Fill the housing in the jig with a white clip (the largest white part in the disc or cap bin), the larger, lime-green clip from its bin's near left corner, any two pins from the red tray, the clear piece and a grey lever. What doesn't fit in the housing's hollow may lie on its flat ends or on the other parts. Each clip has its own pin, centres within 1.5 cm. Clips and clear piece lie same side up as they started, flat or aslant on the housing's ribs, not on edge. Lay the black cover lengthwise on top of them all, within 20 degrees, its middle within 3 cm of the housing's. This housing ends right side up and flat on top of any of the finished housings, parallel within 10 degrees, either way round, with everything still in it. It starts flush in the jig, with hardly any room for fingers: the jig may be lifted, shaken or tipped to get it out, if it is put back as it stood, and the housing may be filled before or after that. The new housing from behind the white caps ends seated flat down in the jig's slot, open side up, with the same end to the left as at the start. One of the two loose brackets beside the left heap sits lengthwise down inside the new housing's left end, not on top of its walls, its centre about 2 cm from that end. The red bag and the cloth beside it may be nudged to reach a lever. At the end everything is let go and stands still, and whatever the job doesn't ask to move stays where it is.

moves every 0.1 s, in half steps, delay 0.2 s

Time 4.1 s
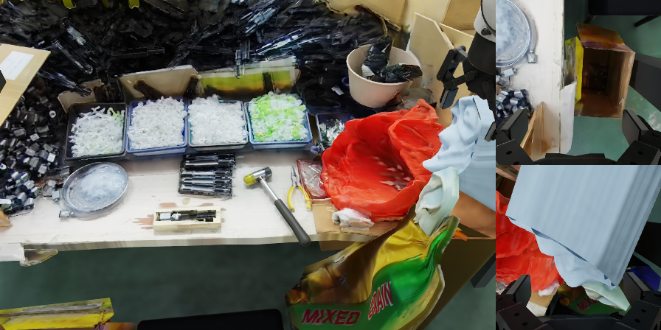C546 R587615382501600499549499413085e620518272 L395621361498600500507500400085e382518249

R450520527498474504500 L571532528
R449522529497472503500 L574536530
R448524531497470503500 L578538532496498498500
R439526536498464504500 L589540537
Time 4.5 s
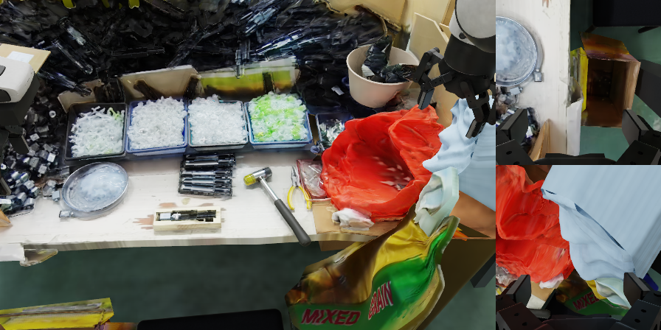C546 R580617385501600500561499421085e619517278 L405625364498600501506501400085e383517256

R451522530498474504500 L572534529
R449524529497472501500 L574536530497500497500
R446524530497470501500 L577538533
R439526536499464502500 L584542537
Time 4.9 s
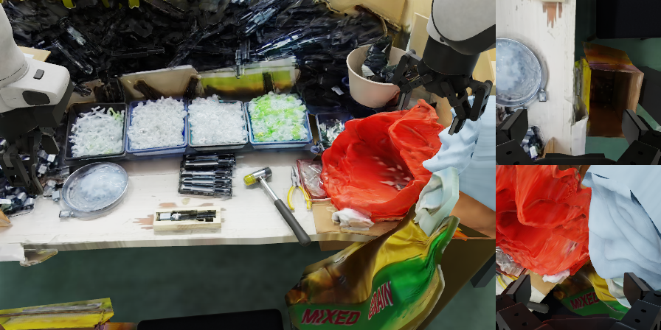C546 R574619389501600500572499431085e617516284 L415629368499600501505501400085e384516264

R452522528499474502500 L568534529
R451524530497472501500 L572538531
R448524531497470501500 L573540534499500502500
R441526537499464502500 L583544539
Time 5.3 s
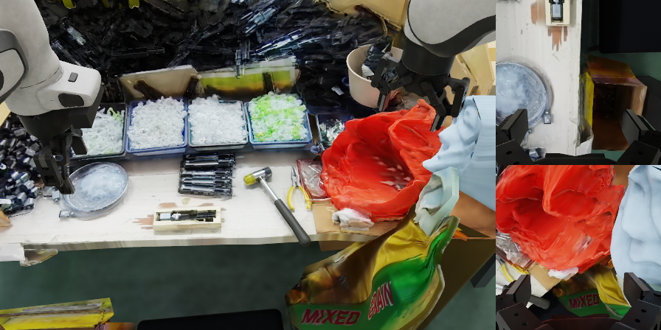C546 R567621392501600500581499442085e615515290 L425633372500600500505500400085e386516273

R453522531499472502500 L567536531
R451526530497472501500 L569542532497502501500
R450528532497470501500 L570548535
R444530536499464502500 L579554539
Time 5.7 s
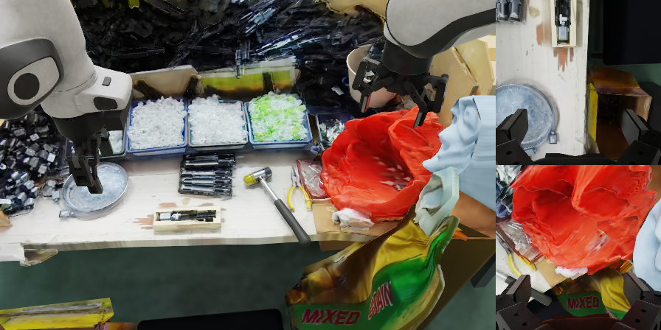C546 R561623395501600500589499454085e612515296 L435637375500600501504501400085e388517282

R453526529499472502500 L564546529
R453538529500474500500 L566554528
R453550531500472500500 L565562530
R449560534500468500500 L573568532
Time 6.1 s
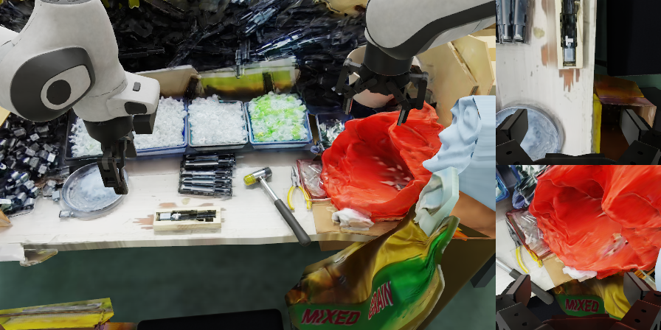C546 R554626398500600500594500467085e609516302 L444642379500600500503500400085e390519292

R461552528498476499500 L559556525
R464564530498476499500 L563562527
R465576532498476499500 L564564528
R463588533501474498500 L570570530
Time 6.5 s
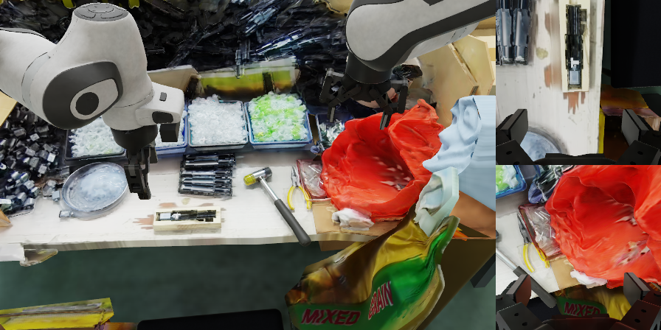C546 R549632401500600500598500478085e605517309 L452649382500600500503500400085e392523302

R459600532501472498500 L554558525
R457604531501472498500 L535542520
R457598531501472498500 L517526516
R468576527500478500500 L506514516
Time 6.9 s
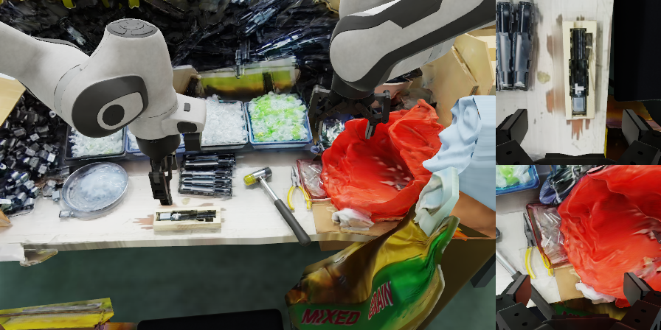C546 R544643404500600500599500489085e600520317 L460657384500600499503499400085e395528310

R470564526500480500500 L503510512
R476554524500482500500 L502508510
R477550520501484498500 L504510506
R480546519501486498500 L504510502
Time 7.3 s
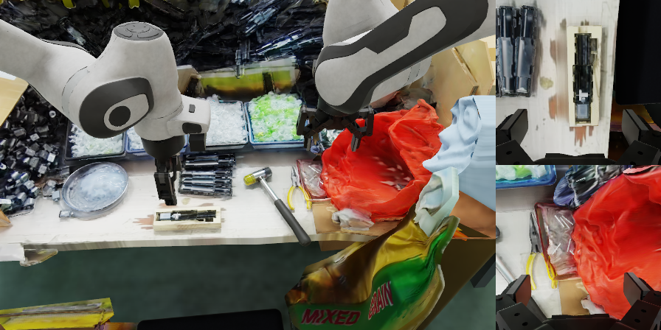C546 R540653406500600500600500499085e596524326 L461658385500600500503500400085e396529312

R482542516501488498500 L502506501
R483536514500488500500
R485534513500490500500
R485532513502490501500
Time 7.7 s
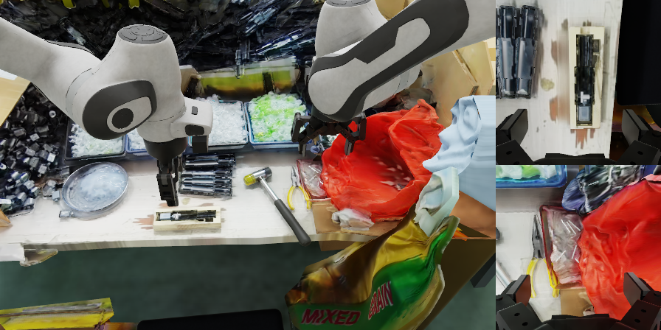C546 R538658407500600500600500504085e594527329 L462659386500600500504500400085e397530313

R487532514502490501500
R488530512502490501500
R490524511500492500500
R491520509501494498500
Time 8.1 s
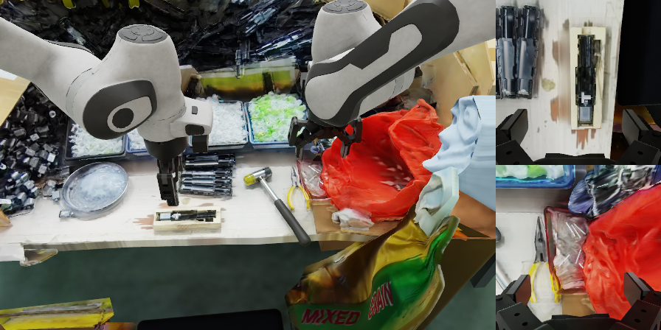C546 R537661408500600500600500507085e592529332 L462659386500600500504500400085e397530313

R494514508
R495512506
R495512506
R496512505
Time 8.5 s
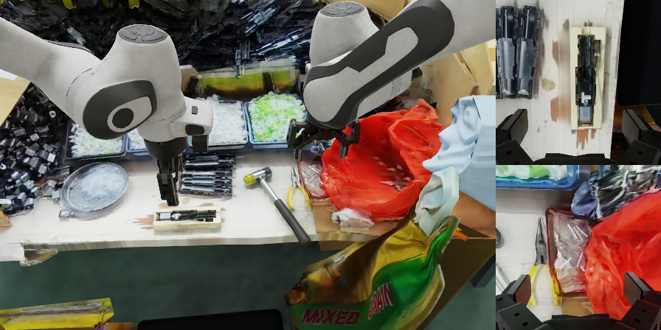C546 R536662409500600500600500509085e592530333 L462659386500600500504500400085e397530313

R496512505
R496510505
R497506503
hold
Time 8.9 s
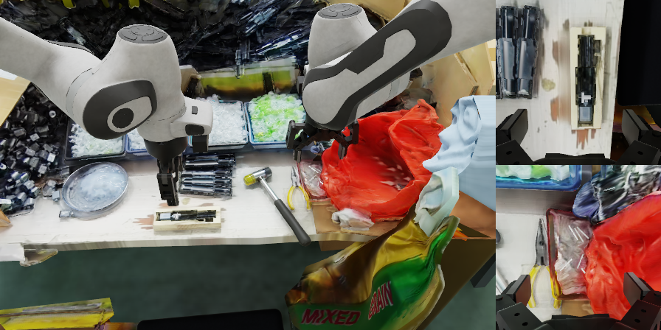C546 R536664409501600500600499510085e591530334 L462659386500600500504500400085e397530313

hold
hold
hold
hold
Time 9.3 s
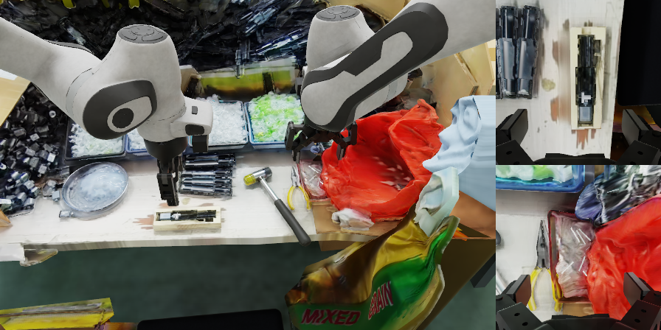C546 R535664409501600500599499510085e591531335 L462659386500600500504500400085e397530313

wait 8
L510522492500500500460
L521540488500498500460
L529552485500498500460
L533558486500496500460
L530556492500496500460
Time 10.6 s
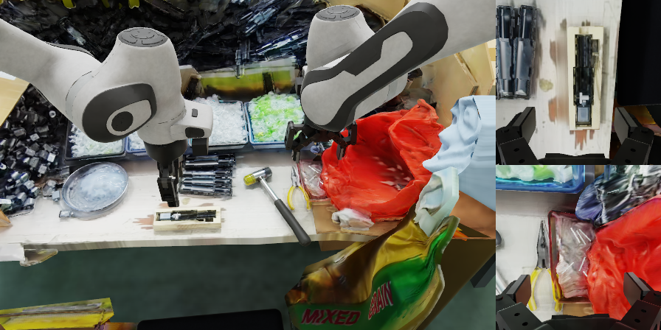C546 R535664409501600500599499510085e591531334 L462660385499600500503500400067e397530313

L522550499500496500460
L515544505500496500460
L511540510500496500468
L510532511500498500478
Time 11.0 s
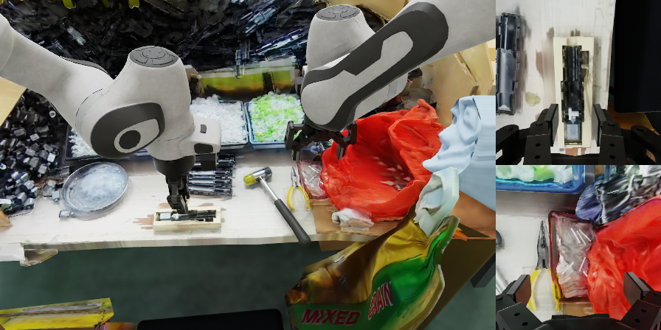C546 R535664409501600500599499510085e591531334 L465666382499600500504500400027e399532316

L510532511500498500488
L512530512
L511530510
L510532507
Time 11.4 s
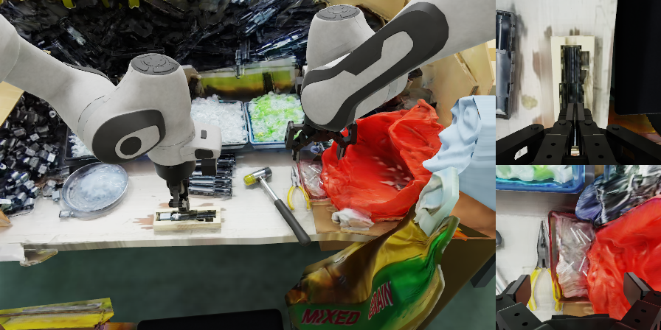C546 R535664409501600500599499510085e591531334 L465669382499600500504500400002e400534317

L510528507
L509524509
L509520509
L511516510
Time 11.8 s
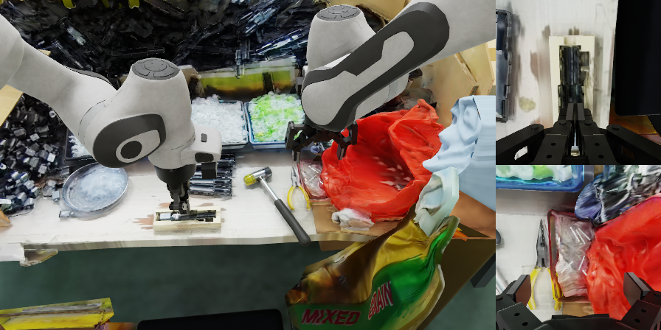C546 R535664409501600500599499510085e591530334 L465671381500600500503500400002e400534318

L511516510
L511516510
L509516509
L509512509
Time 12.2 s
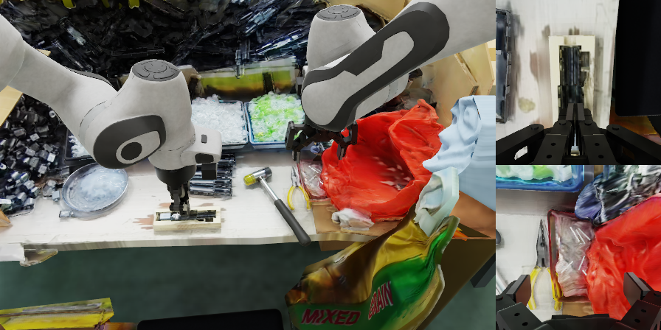C546 R535664409501600500599499510085e591530334 L465671382499600500504500400002e401535318

L507508508
L504502506
L501498503
L499496502
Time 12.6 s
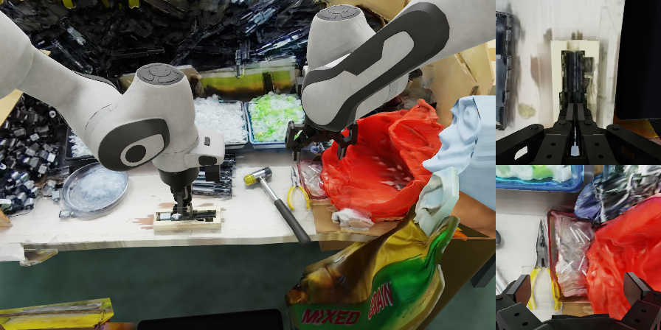C546 R536664409501600500599499510085e591530334 L466673382499600500505500400002e402536320

L498496499
L497496497
L497498497
L497498497
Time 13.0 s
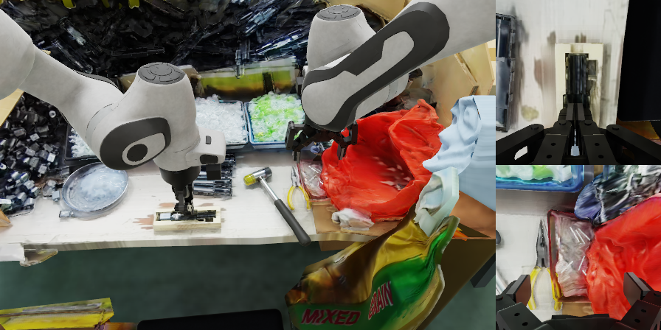C546 R536664409501600500599499510085e591530334 L467674383500600500505500400002e402537320

L497498497
L497498497
L497498497
L497498497
L497500497
L498504499
L498506499
L498510499
L498512499
L498516499
L498518499
L497518497
L499516497
L500512500
L502510501
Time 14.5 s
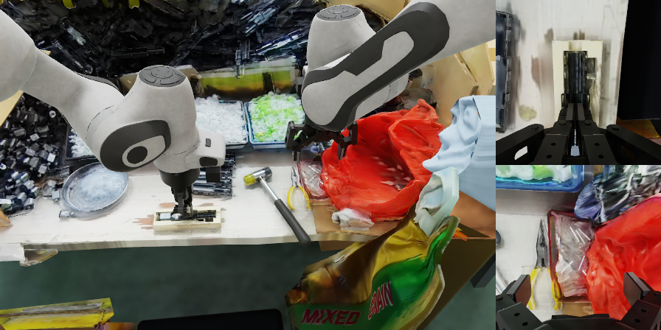C546 R536664409501600500599499510085e591530334 L466675383499600500504500400002e402537320

L504508502
L504508502
L504508502
L504508502
L503506503
L501504503
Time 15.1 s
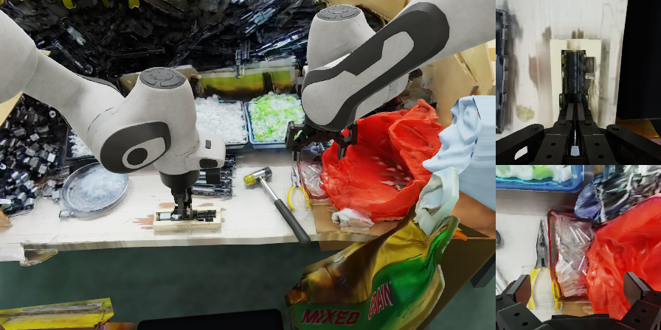C546 R536664409501600500599499510085e591530334 L466676382499600500504500400002e402537321

hold
hold
hold
hold
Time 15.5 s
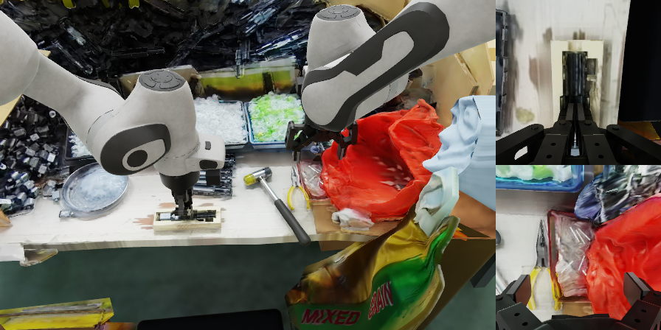C546 R536664409501600500599499510085e591530334 L466676383499600500505500400002e402538321

L500498500500500500514
L500498500500500500511
L500498500500500500509
hold
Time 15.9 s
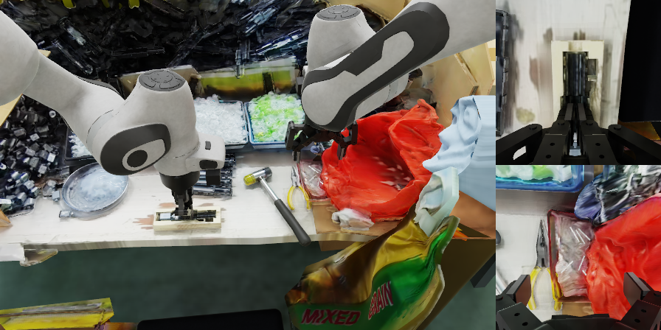C546 R536664409501600500599499510085e591530334 L466676383499600500505500400007e402538321

hold
hold
hold
hold
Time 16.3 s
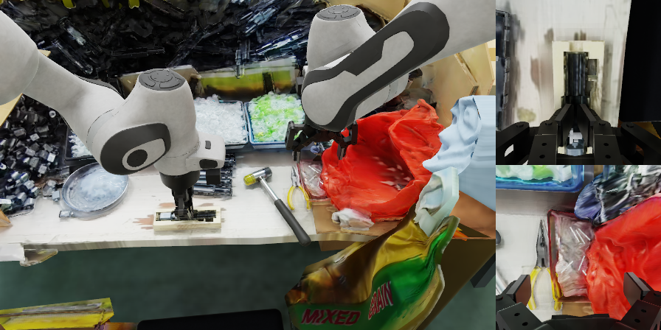C546 R536664409501600500599499510085e591530334 L466676383500600500505500400012e402538321

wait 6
L499494497
L498488495
L498482495
L498474495
L498468495
L496464494
L495452496
L494442495
L503448521
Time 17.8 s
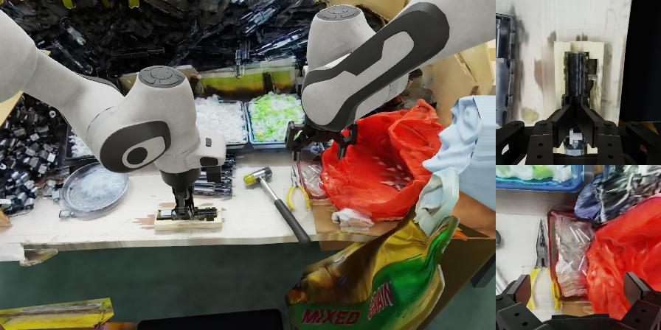C546 R536664409501600500599499510085e591530334 L467675383500600501505501400012e402537320

L511458547496502500500
L516470560496504498500
L525486575495506497500
L531502585493508497500
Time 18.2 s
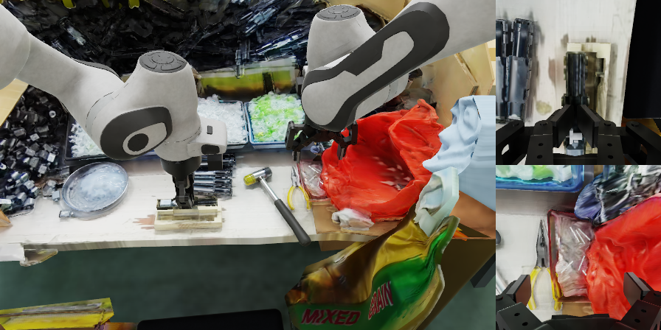C546 R536664409501600500599499510085e591530334 L467668387499600503505503400012e402536319

L533514586492508498500
L530518573492508498500
L528518564492508498500
L525516556494508499500
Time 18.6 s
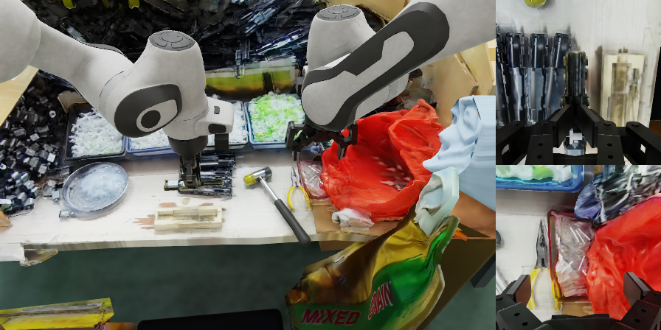C546 R536664409501600500599499510085e591530334 L470666398499600503504503400012e403540323

L521512549494508499500
L519508544496508500500
L515506534496508500500
L513508524496508500500
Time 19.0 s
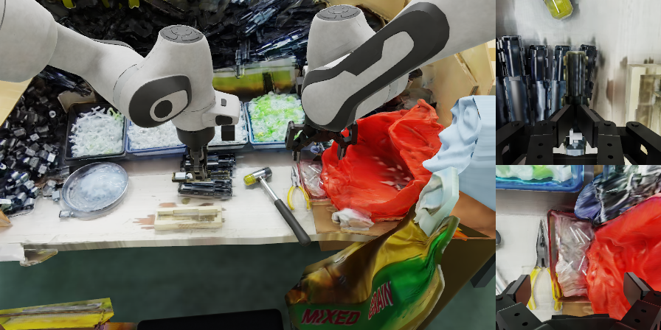C546 R536664409501600500599499510085e591530334 L473668405500600502502502400012e404545328

L509512518497506501500
L509512515497506501500
L506514511497506501500
L504514511497506501500
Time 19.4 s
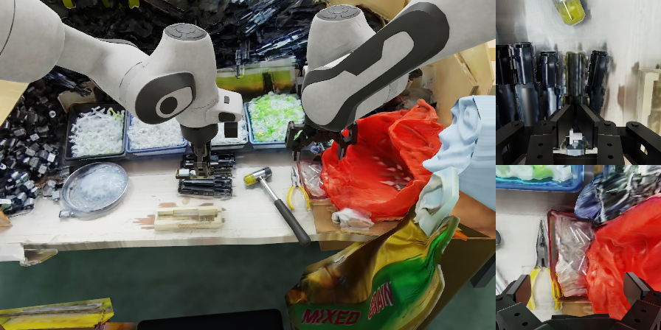C546 R536664409501600500599499510085e591530334 L474670408500600501502501400012e405548330

L503512508497506501500
L501512507497506501500
L503508508498506499500
L503504508
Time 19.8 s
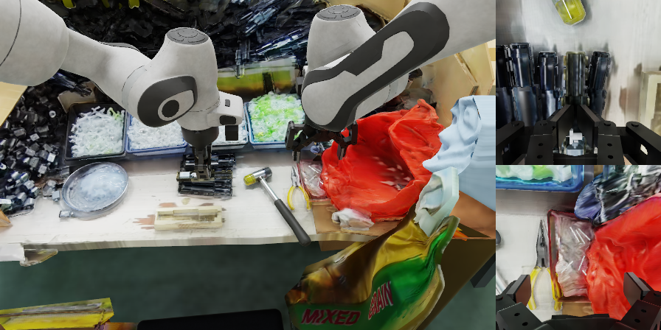C546 R536664409501600500599499510085e591530334 L474672407500600501502501400012e406550331

L504502511
L504500511
L504500511
L504500511
L505500509
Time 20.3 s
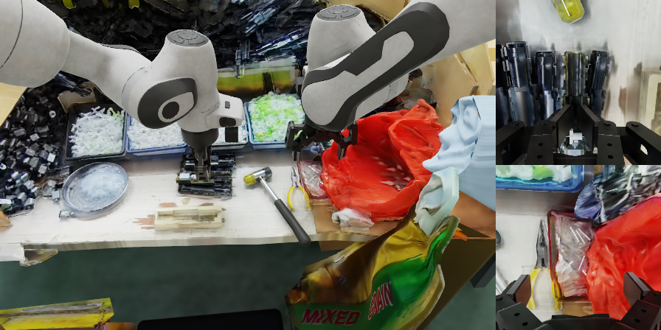C546 R536664409501600500599499510085e591530334 L474673407500600500502500400012e406550331

L505500504
L504502502
hold
L502500496
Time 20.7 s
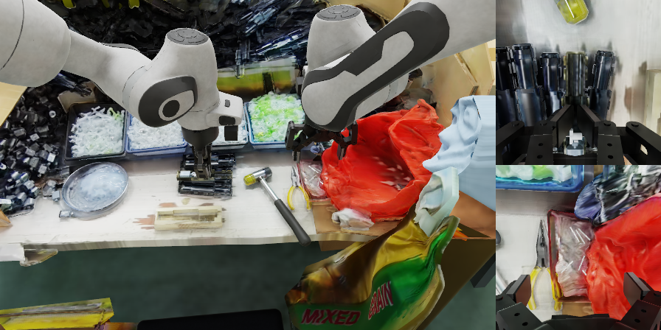C546 R536664409501600500599499510085e591530334 L474673409500600501499501400012e406551331

L502498496
L499498497
L499498497
L496498498
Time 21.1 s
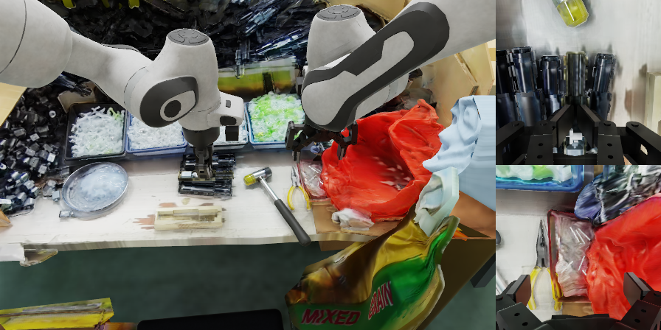C546 R536664409501600500599499510085e591530334 L475673409500600500499500400012e406551332

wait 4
L500500500
L500502500
L500506500
L500508500
L500512500
L498514499
L499514497
L501510498
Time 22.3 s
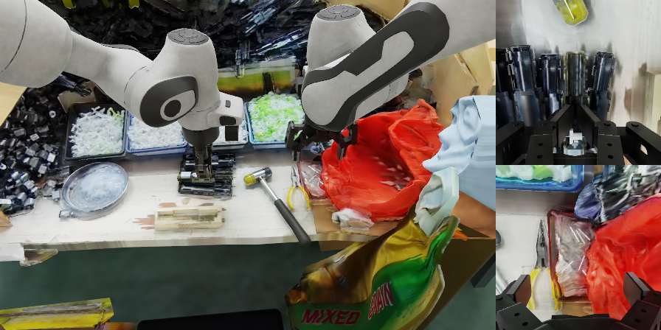C546 R535664409501600500599499510085e591530334 L474673409500600500499500400012e406551332

L500508500
L502506501
L502506501
L502506501
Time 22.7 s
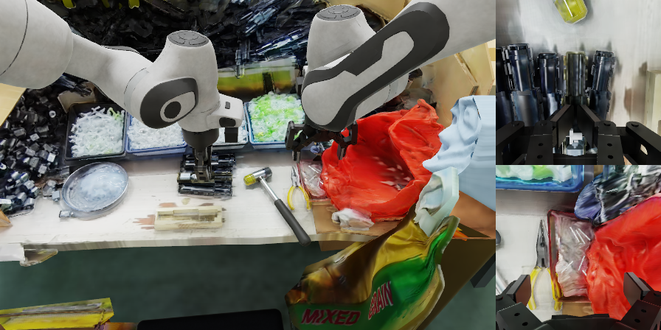C546 R535664409501600500599499510085e591530334 L474674408500600499499499400012e406551332

L502506501
L502504501
hold
hold
hold
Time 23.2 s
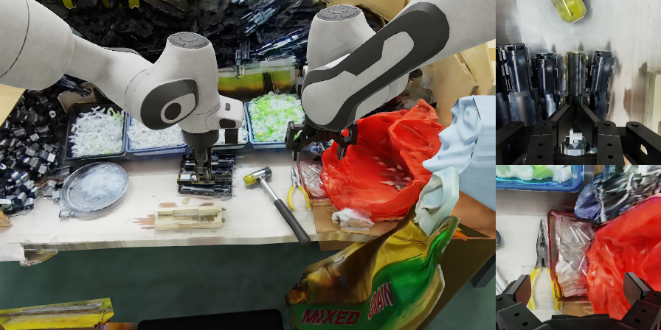C546 R535664409501600500599499510085e591530334 L474675408500600499499499400012e406552332

hold
hold
L498500499502500501491
L498500499502500501491
